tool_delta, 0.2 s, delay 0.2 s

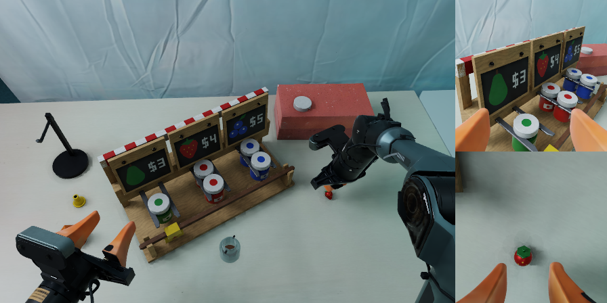R 254 690 418, -4 99 11, 90 -1 44, 35. L -192 522 238, 35 18 92, 94 -10 -34, 64. Camera 746, 0 80 60, 100 0 0

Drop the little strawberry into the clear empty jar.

R494496525503502489501 L500500500500500500501
